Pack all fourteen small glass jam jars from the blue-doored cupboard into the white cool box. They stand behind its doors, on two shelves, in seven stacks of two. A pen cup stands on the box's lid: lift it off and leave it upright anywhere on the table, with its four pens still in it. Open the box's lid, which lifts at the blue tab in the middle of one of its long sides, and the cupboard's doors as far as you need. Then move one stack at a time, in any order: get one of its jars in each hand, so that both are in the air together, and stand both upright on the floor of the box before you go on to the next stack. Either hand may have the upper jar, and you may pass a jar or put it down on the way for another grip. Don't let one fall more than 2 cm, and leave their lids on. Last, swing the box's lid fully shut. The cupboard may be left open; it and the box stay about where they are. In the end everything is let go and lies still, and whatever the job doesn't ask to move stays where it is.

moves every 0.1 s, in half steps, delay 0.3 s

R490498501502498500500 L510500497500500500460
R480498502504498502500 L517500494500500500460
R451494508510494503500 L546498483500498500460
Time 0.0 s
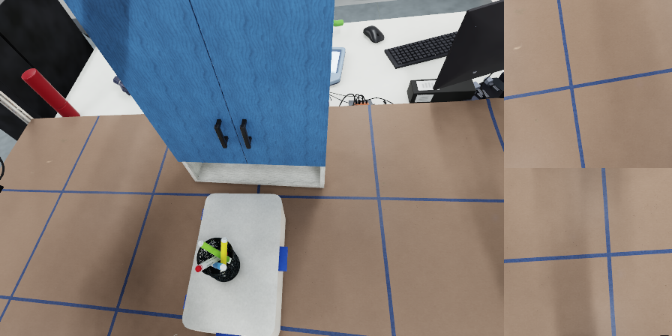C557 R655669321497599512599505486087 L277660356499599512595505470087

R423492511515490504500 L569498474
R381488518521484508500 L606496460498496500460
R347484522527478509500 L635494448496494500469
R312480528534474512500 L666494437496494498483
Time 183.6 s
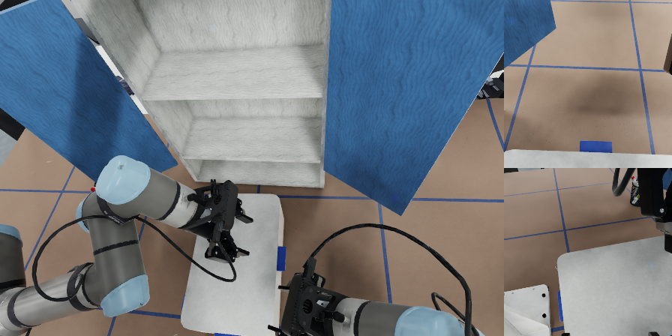C557 R483664270433570523531500595072 L471660306550587495490500401072

hold
hold
hold
hold
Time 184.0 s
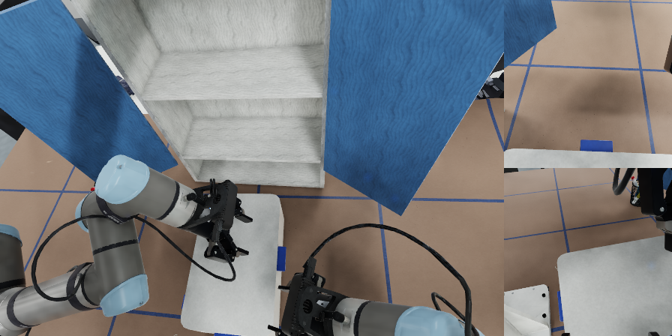C557 R483664270433570523531500595072 L471659306550587495490500400072

hold
hold
hold
hold
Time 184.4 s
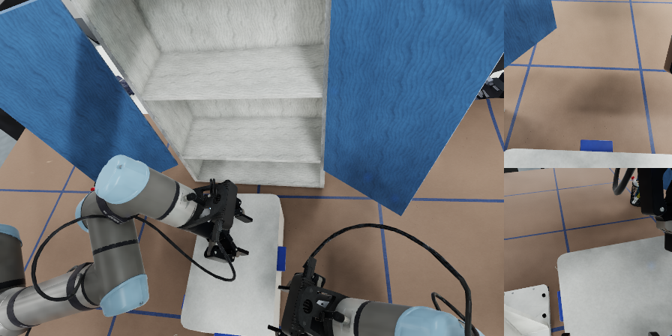C557 R483664270433570523531500595072 L471659306550587495490500400072

hold
hold
hold
hold
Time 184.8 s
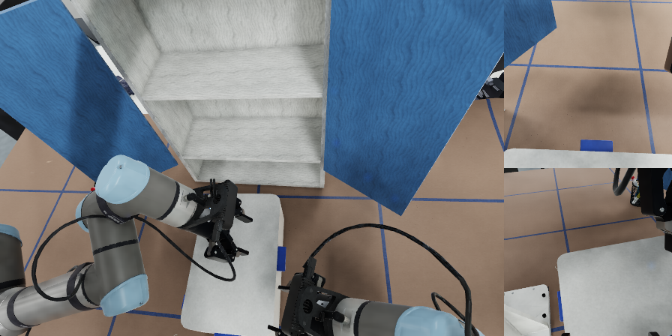C557 R483664270433570523531500595072 L471660306550587495490500400072

done
